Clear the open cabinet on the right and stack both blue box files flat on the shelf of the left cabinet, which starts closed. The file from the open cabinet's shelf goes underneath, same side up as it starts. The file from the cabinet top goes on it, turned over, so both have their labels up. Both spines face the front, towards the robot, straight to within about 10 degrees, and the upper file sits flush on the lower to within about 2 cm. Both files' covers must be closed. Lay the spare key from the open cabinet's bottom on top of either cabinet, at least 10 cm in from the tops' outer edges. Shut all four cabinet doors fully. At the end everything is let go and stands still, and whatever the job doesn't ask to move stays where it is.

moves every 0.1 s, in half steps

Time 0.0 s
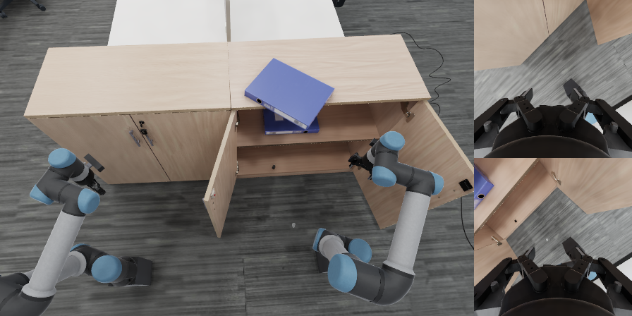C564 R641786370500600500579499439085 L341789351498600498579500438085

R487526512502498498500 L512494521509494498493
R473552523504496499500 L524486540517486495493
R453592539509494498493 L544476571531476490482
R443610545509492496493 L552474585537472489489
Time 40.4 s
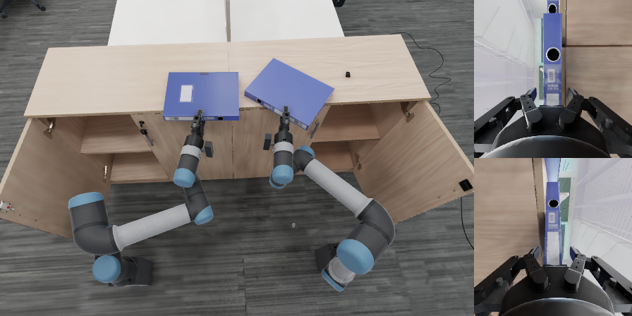C564 R549734419509500600500400500065 L462734415517500599499600500066

R509502537500500500460 L508498539500500500460
R505504524500500500460 L505500526500500500460
R500504510500500500460 L498500510500498500460
R500504508500500500460 L499500506500500500460
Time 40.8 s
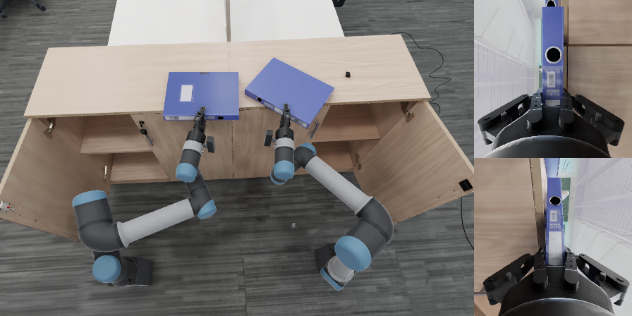C564 R550734423509500600500400500035 L464734419517500599499600500033

R499504504500500500465 L498500502500500500467
R499504504500500500465 L498500502500500500466
R499504504500500500465 L496498501500498500466
R499504504 L496498501500498500466
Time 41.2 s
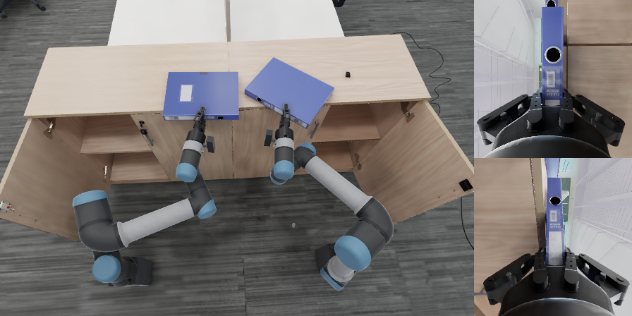C564 R550734423509500600500400500035 L463734419516500599499600500034

hold
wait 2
L492480488
L487460477
L470440457494502501490
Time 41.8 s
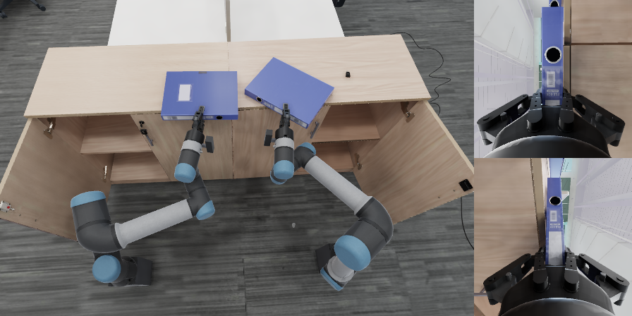C564 R550734423509500600500400500035 L462730417516501599499600499034

L457432444487502501490
R490490500500498500490 L436424425479502502490
R478478497500496500490 L426420415475500501490
R452478496500490500490 L417422411473500502490
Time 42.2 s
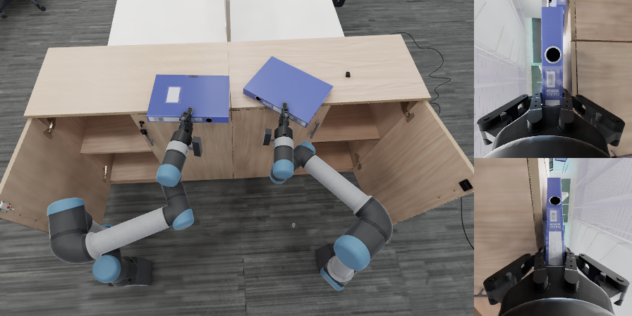C564 R548732423507500600500400500035 L452718404517514598496599486034

R434488492500486500490 L416426413473500502490
R404498490500480500490 L415432417475500503490
R388498489500478500490 L415436419475500501490
R376498488500476500490 L416444425475502501490
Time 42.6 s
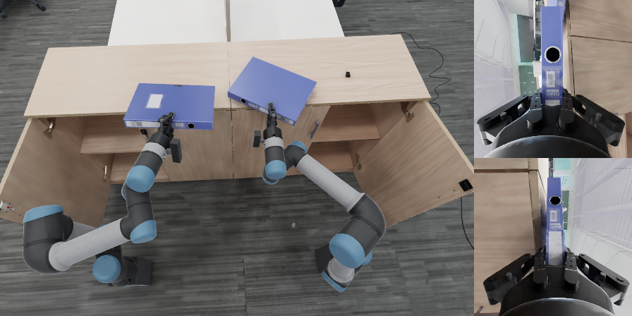C564 R531732422495500600500400500035 L437707390516531594494595470034

R376498486500476500490 L413446428473502500490
R376500486500474500490 L410452432469502502490
R376498486500474500490 L406456433467500503490
R376498486500474500490 L392466438458502505490
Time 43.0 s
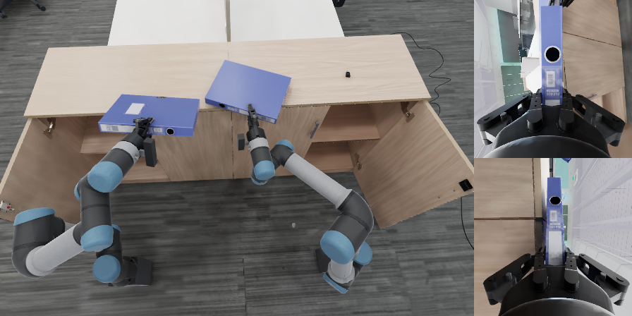C564 R509732420480500598500400500035 L421699378516549586491587452034

R377498484500476500490 L382476440453502509490
R391500485500478500490 L371496452447502509490
R402500488500480500490 L367512462445500511490
R435502490500486500490 L363538481445502511490
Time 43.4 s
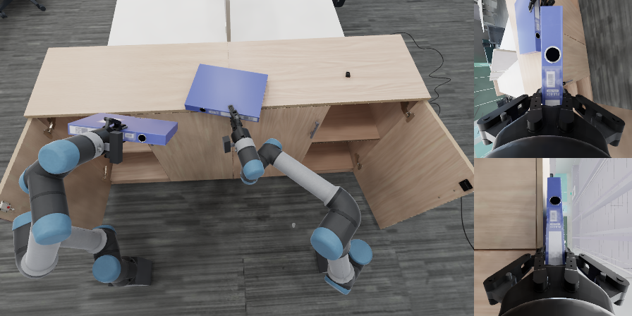C564 R491732419467500594500400500035 L399699369513575564485566426034

R455506492500492500490 L361554491447502511490
R475510493 L368580505458502507490
R479510493 L375590512466500505490
R487506495500500500530 L388606517481500504490
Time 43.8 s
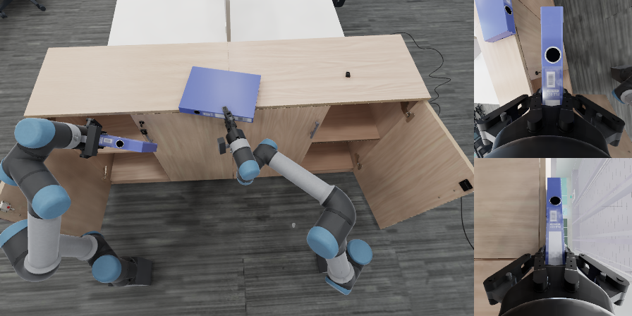C564 R486734418465500594500400500035 L375714370509590542482543412034

R491504496500500500530 L392608516489498504490
R495500495500500500530 L403616512498498502490
R497500495500500500522 L406618511502498498490
R500498492500500500509 L414624510511498496490
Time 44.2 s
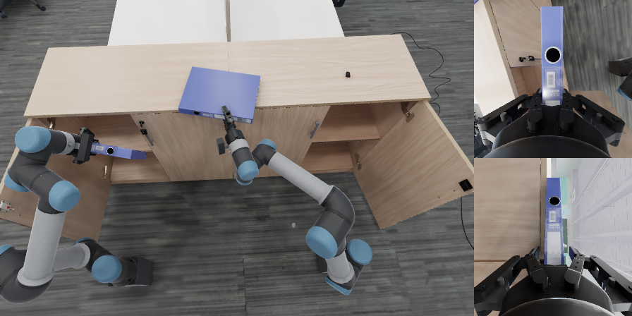C564 R485734418465500594500400500065 L358735373508591540482541411034

R501498488 L416624511515498495490
R513498460 L422628512521498496490
R522496433 L424628513523498497490
R537494414 L429630516529498496490
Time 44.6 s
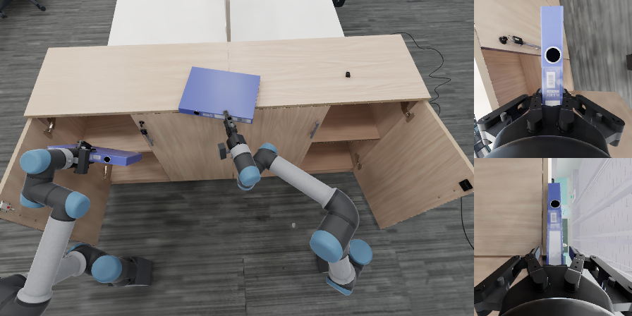C564 R487735411465500594500400500065 L344759376509585552484552416034

R541494415497498504500 L429630518532498494490
R567494424492496509492 L436622523534498493490
R590494433487494514492 L441614528536498493490
R622494444483494515484 L456600534538500494490
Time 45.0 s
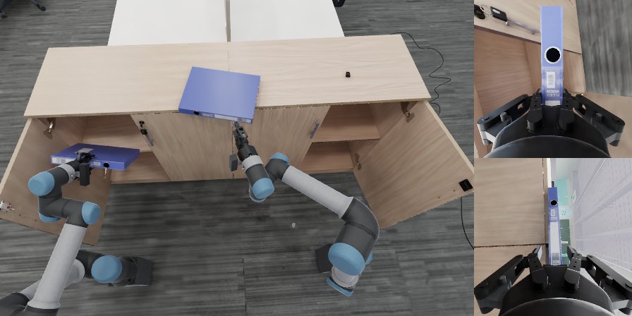C564 R500735398463504593505400506056 L333781381512572569488570429034

R637496451480494516491 L468592536538502494490
R651496462476496515485 L482580537536504493490
R654496467476496515492 L487574540534502493490
R654496475474496515485 L494568540534500495490
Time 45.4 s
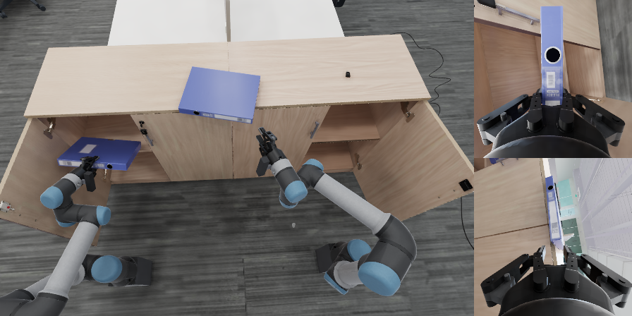C564 R526735392459513590513403520041 L329796388516554583490584447034

R654496479474496515492 L498564538532498494490
R655494484472496515484 L500562537532496494490
R654496486470496514492 L500558539532496494490
R652496485470498514491 L500558539532496494490
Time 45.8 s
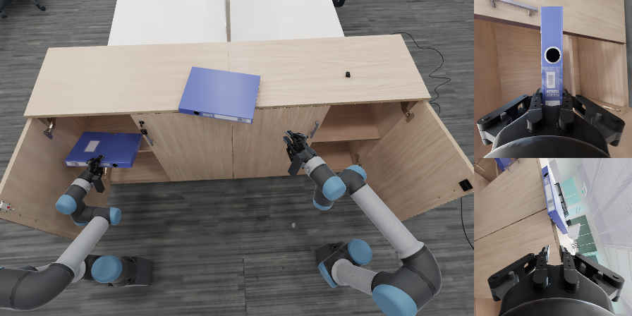C564 R553734389455525586521410537025 L329806395515535592494594466034

R654496486470498514500 L502556539529496496490
R652496487472500515500 L501560543530496494490
R652496487472502517500 L500560547530496494490
R641496489474504515500 L498568557532496494490
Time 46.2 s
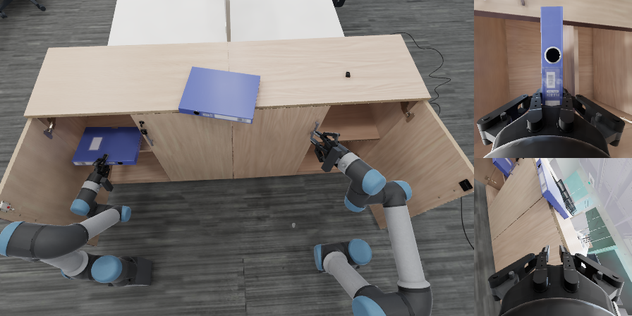C564 R580733387452536580529420553024 L329817403514516598497599484034

R635498488474504515500 L499570563534496495490
R610498491479504512500 L501564562526496495490
R594496491483506511500 L503554552517496497490
R550496494493504505500 L501542543506498499490
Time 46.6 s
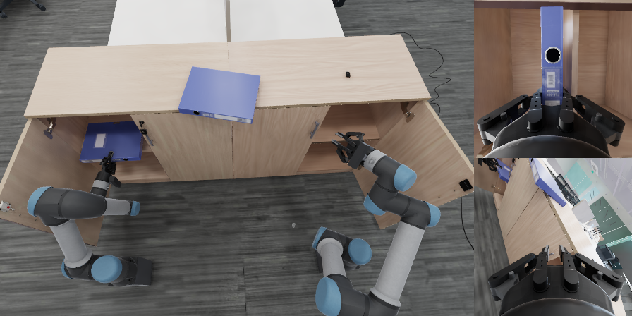C564 R600733386452542577537430562024 L330828414512501599500600499034

R521496496 L500542539
R496500497 L498532528
L500526518
L498518508
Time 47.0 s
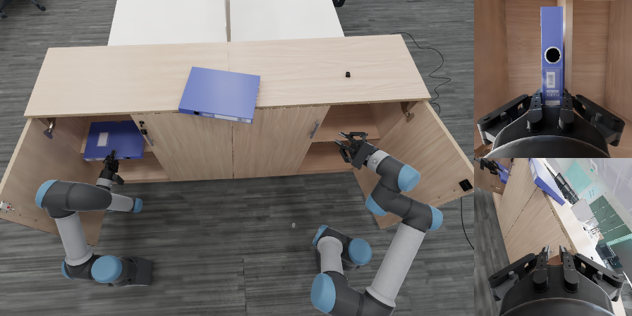C564 R601732386452542577537430561024 L329834418512501599499600499034

L499516504
L500508500
hold
hold
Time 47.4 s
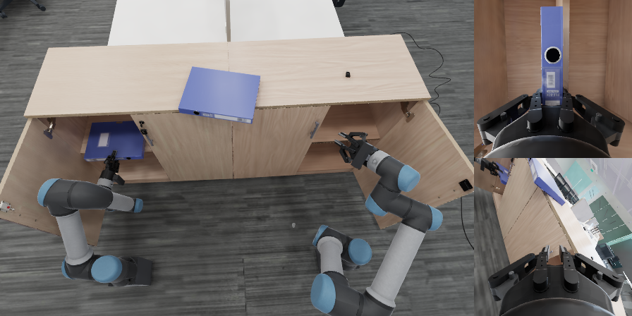C564 R601733386452542577537430561024 L329835419512501599499600499034

hold
R532498505496504499500 L500500500502500498524
R565496512493506496500 L500500500502500498524
R612490520491512494500 L499500494500500500524
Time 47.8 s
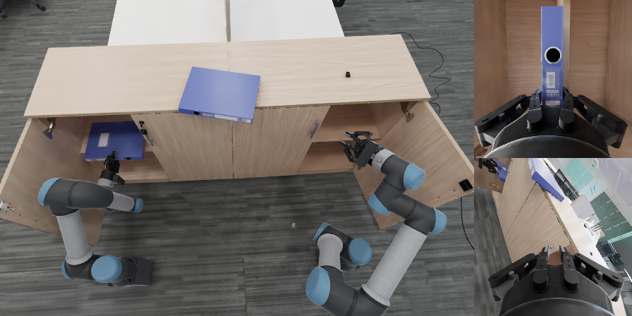C564 R608732387454545577538432563024 L329835419512500599500600500045

R632488522489514492500 L497500485500500500519
R651486522489516492500 L495500456500500500506
R653488520488514491500 L492498433
R656488515489512494500 L490500422
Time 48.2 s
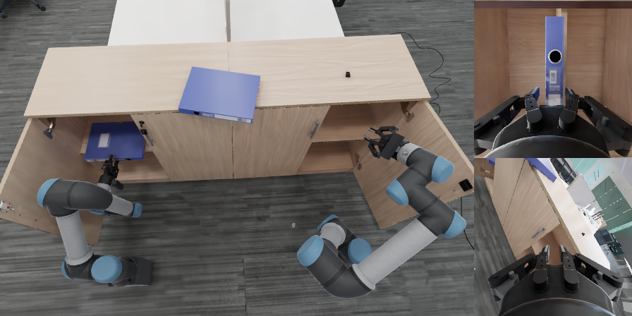C564 R634731390464553577540435564024 L328836410512500599500600500058

R659488513489510496500 L491496429
R658486507489508496500 L497496458500496500492
R660488505489508496500 L502496482500494500492
R657488501489506496500 L505496505500488500473
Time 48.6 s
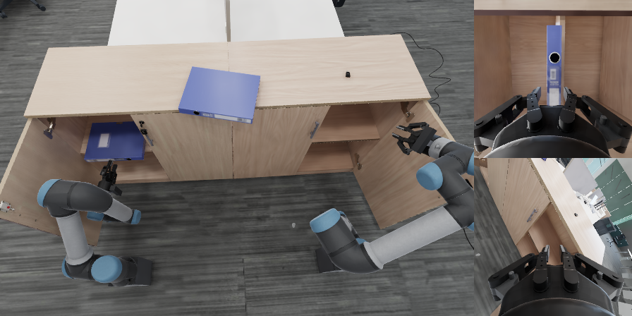C564 R662728392469559574542438567024 L328836404509501600500600499050

R660490499490506498500 L507496506502484500480
R659492495490504498500 L509496506502480500463
R659494493490504498500 L509496506502482500477
R657494490490502500500 L506498511500486500474
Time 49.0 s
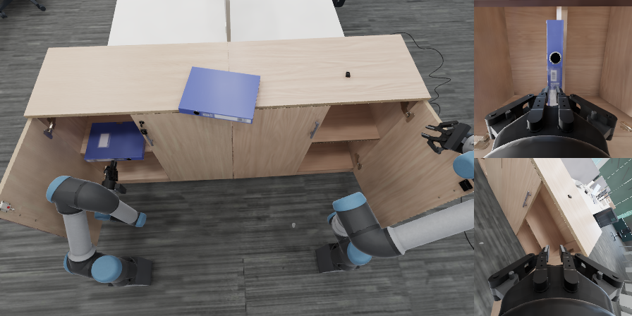C564 R690727391472564571543442569024 L329835405498500600500600500014

R657496490490502500500 L505498515500490500488
R658500486490502500500 L501498523500494500492
R658506486488500499500 L500498527
R657514482487500501500 L498498540
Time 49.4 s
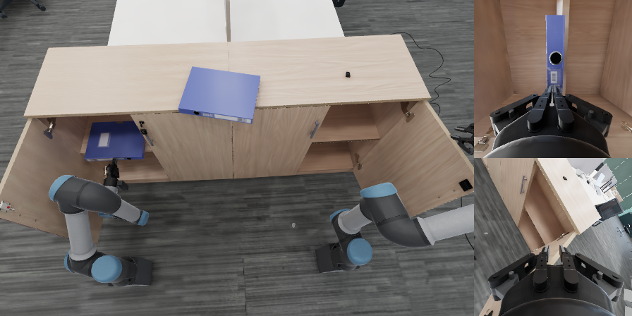C564 R718727389472569567543447573024 L329835409494500600500600500004

R656522480487498503500 L498498549
R647542472486496507500 L496500556
R640556466483494511500 L496502556
R606590453479488520500 L496502550
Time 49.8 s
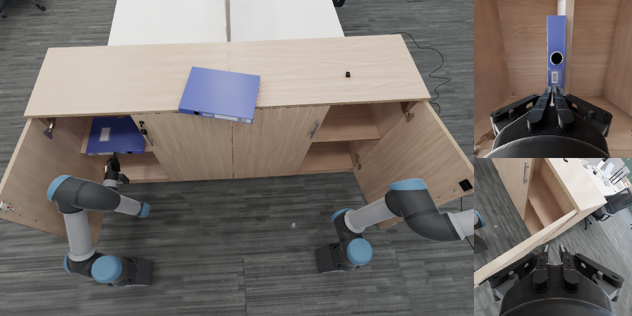C564 R743735384466574559544457579024 L329835419494500600500600500004

R581612444476486526500 L497502544
R532626433472478537500 L497502532
R511622429469476542500 L499504526
R489600438472474545500 L499504516
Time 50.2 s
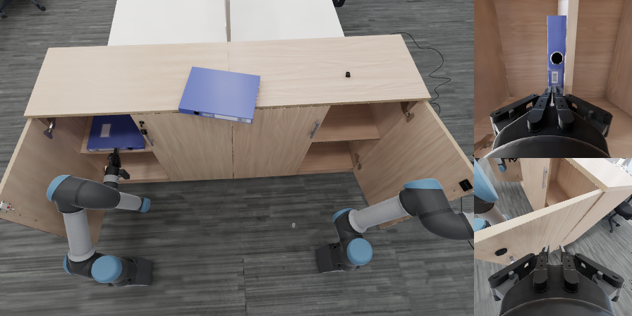C564 R749756372443572539539482590024 L329835424494500600500600500004

R486580450475478540500 L500504510
R487554467481482531500 L500498490
R491542476485486523500 L502494472
R496522489493492513500 L503482439500500500516
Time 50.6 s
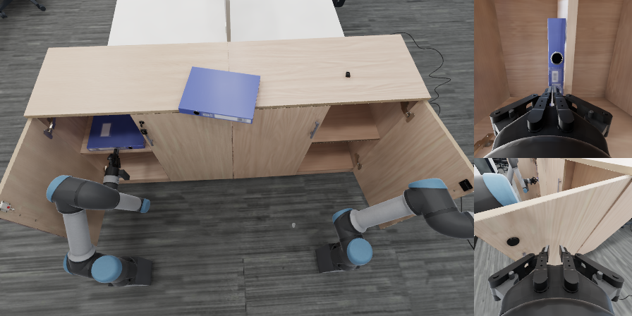C564 R747766366427564524531499595024 L329834422494500600500600500005

R499510496499498506500 L505472417500500500516
L506468411500500500536
L506470424500500500524
L503482456500500498519
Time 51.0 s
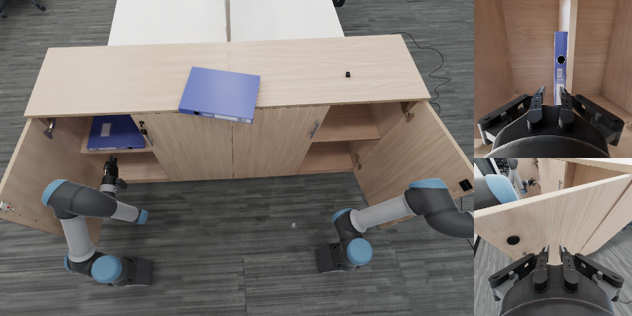C564 R746767366426563524531500595024 L330830408494501600499600499037

L502490482502500498507
L502496498
hold
hold
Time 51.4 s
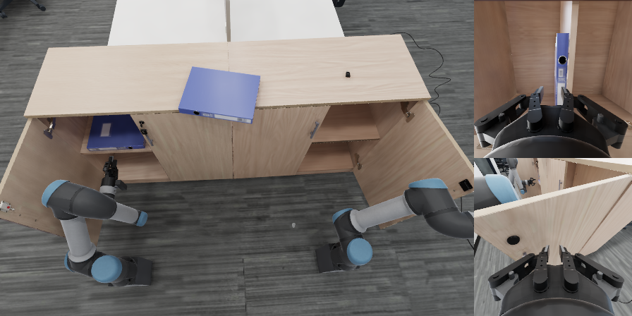C564 R746767366426563524531500595024 L330829407494500600500600500040

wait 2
R480500496 L515488499500502492500
R461500490 L529480498498502481500
R457500489 L552464495497502467506
R469498491 L563458491498502459506
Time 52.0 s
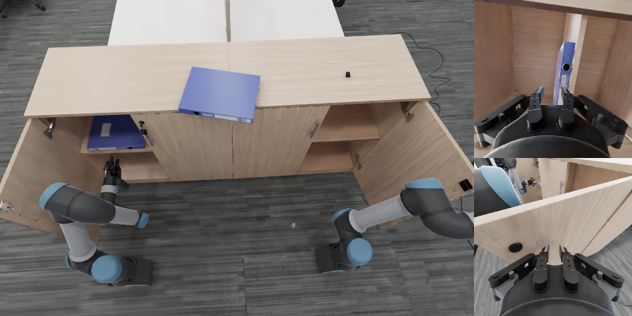C564 R741767365426562524531500595024 L336825406495502600513599499042

R478498495 L584444489499502447510
R479498493 L596438490498502440505
R473498492498502500500 L613426487496502432510
R468498489498504500500 L619424486497504428507
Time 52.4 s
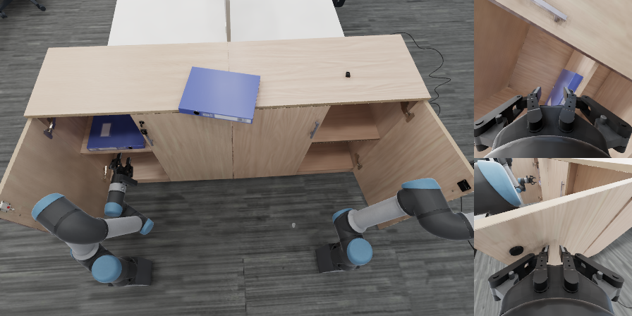C564 R737767364426562524531500595024 L354814404498505600549587497052

R455498489500508498500 L622420485497504426511
R450498487500508498500 L621420487497504426506
R425498486500512498500 L621418487497502428511
R407498484498514500500 L623420489497502428506
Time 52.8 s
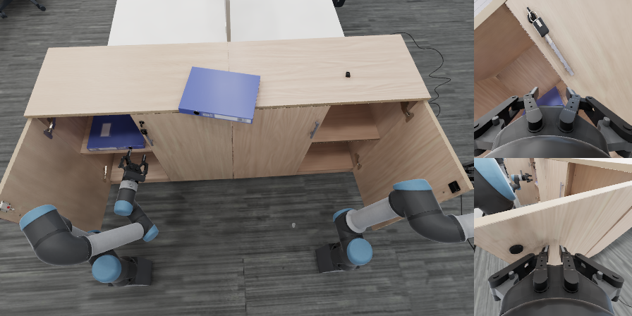C564 R727767361427562529537500593024 L376799402503507600583556494064

R386498488500518500500 L623420489497502428512
R379496493500520498500 L621420491497504428506
R375496502500520498500 L621418491495504427511
R376498508498520498500 L620418493495502427506
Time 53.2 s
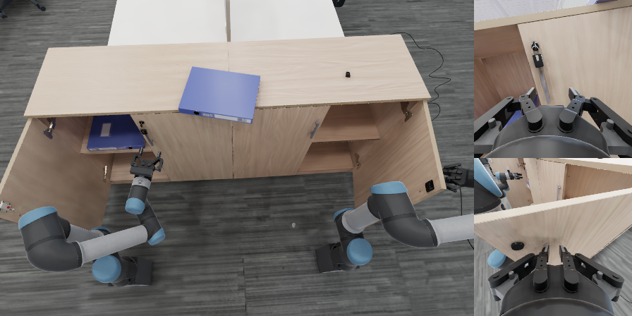C564 R705767361432563537548500588024 L398785400508507599599514492075

R377500519500520500500 L622416493495502427511
R376500525500520500500 L622418493495502427506
R380500536500520500500 L622420495495502427507
R381498540498518500500 L623420497493502427500
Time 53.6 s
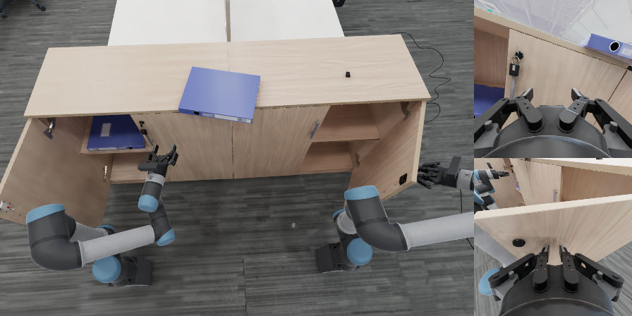C564 R684767365437562546558500581024 L419770399512506599594468491084

R385498551500520498500 L623420499493502429500
R388500556500520500500 L625420500493502429500
R392500565500520500500 L624424504493500427500
R395500570498518500500 L623424506493500427500
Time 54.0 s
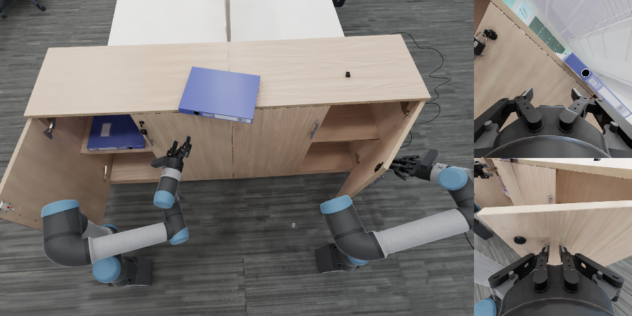C564 R665766376443563553568500573024 L441755399515504599570429492084

R404500578500518498500 L622426512491502425500
R410500579500518500500 L622426513491502427500
R422500578500518500500 L608434519492502431500
R429500575500516500500 L598444521493500437500
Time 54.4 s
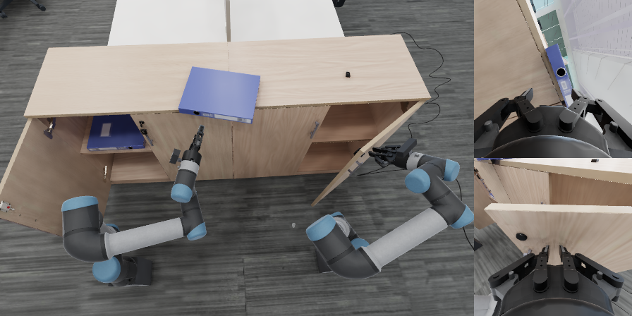C564 R650766390450563559576500565024 L461741402517501599531405496084

R439500575500516500500 L577458524493500447500
R441500575500516500500 L566468524493500454500
R446500581500516502500 L546480522495500466500
R449502587500516500500 L537486518497500475500
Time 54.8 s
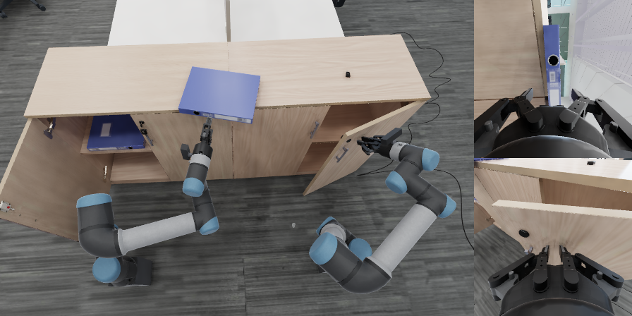C564 R640766404456563564582500557024 L472735405517500599504400499084

R454502591500516502500 L520496512498500489500
R459502589500516500500 L511500506
R470502573500514502500 L501506504
R480502557498510500500 L502506502
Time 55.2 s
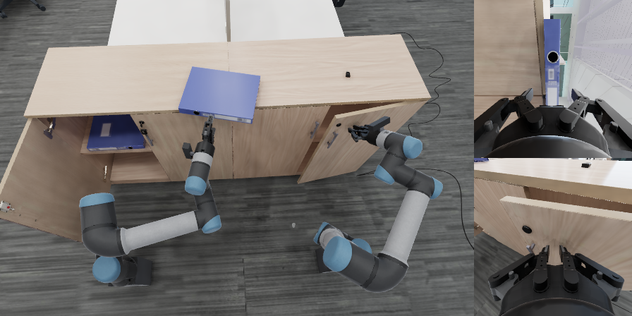C564 R634767419462563568587500549024 L474734406517500599500400500084

R485500544498508500500 L502504502
R487498542500506500500
R489498532502506500500
R492498527
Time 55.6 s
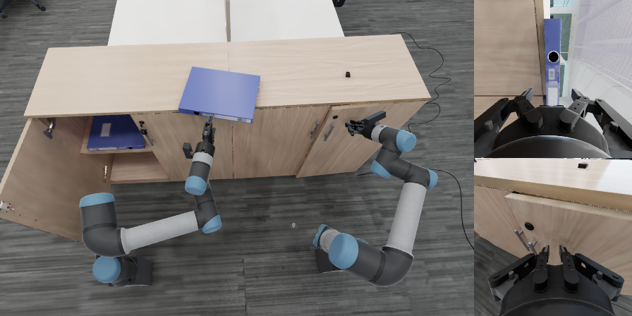C564 R632767426465563569589500545024 L474734406517500599501400500084

R493498521500504500500
R495498522
R495496513
R497496505
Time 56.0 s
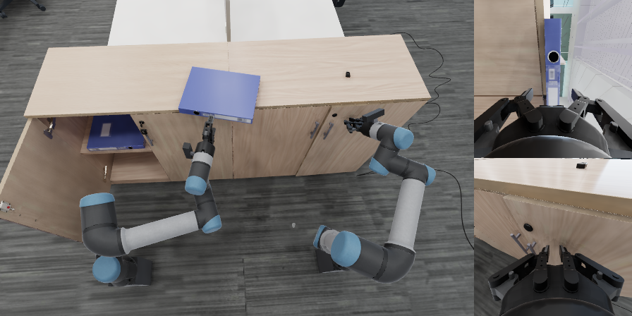C564 R631767429466563569590500544024 L474734406517500599501400500084

R498496502
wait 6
R500500502 L504500519500500500493
R499500506 L506498538500500500493
R498500508 L509496553500500500485
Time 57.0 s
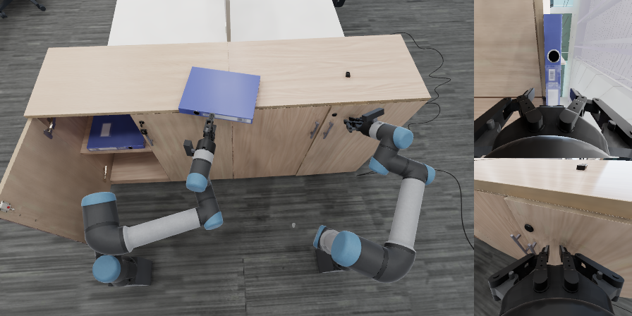C564 R631767430466563570590500544024 L475734411517500599501400500078

R498500508 L507496553500500500492
R501500506 L509496553500500500485
R501500506 L507496553500500500492
R501500504 L507496536500500498460
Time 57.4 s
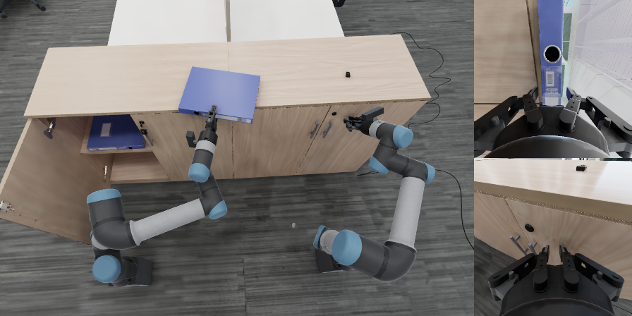C564 R631766431466563570590500544024 L476734420517500599501400500062

R500502502 L503496523500500498460
R501498494 L503498507500500500460
R503496484 L499498504500500500460
R509486465 L500498500500500500465
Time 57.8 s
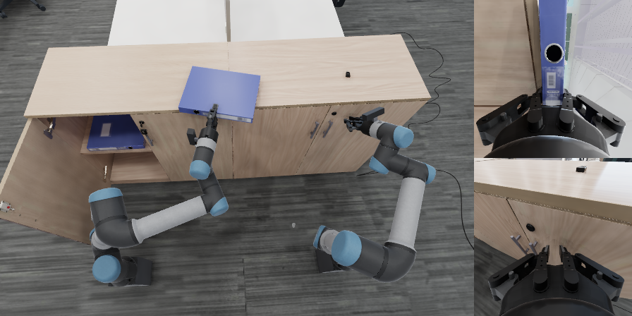C564 R631766430466563570590500544024 L476734422517500599500400500035

R515480450 L498498500500500500465
R512486462 L500498498500500500465
R506496483
R500504498 L498496498
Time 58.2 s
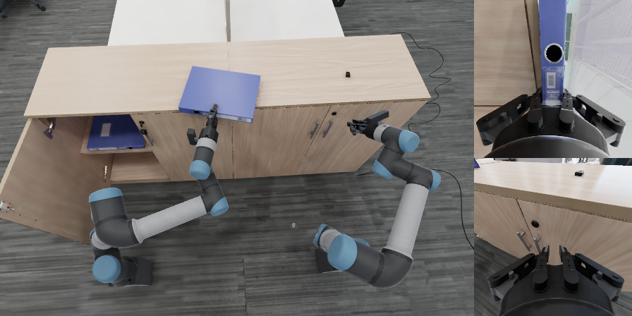C564 R633763424466563570590500544024 L476734422517500599501400500035

hold
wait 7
R503490478500502500518 L492480488
R503482456500502500518 L486460479
R504470431500502500539 L471454465504510503490
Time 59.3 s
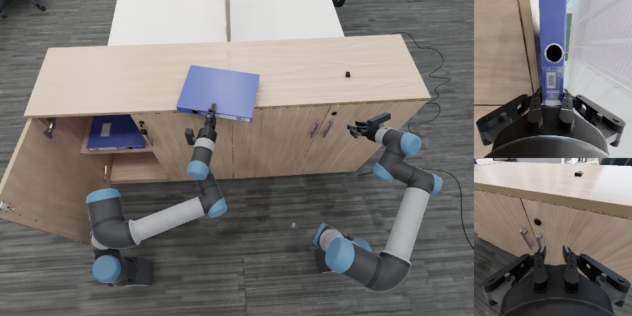C564 R633761419466563570590500543040 L475729419517500598500400500035

R506468426500500500527 L459464461507518506490
R504468431500500500538 L428472444516530512490
R504472442500500498525 L405472435521534515490
R503482468500500498513 L381480424531538519490
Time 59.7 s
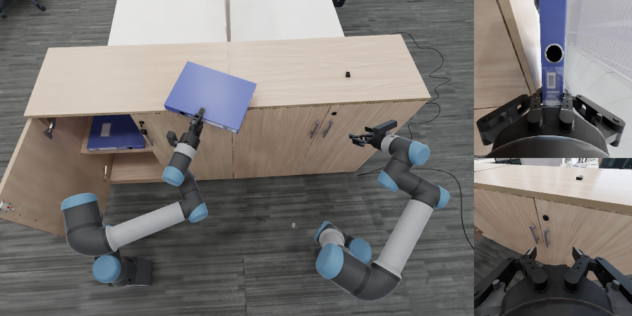C564 R634757408466563570590500543080 L462724409535492593507401489035

R503490486 L376486421533536519490
L371502422536532524490
L369508423535528528490
L368520429536522534490
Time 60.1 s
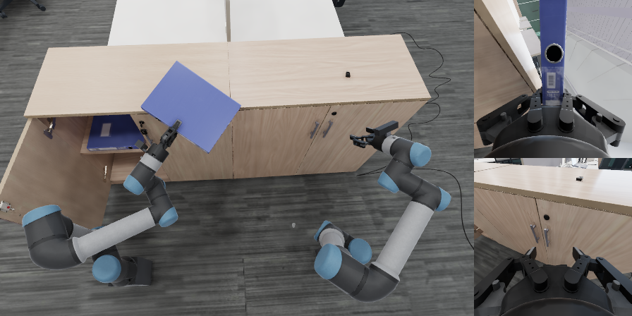C564 R634756407466563570590500543080 L439724395555480581517408466035

L369528432535518538490
L369536435534514542490
L369540435534512544490
L368546437531510545490
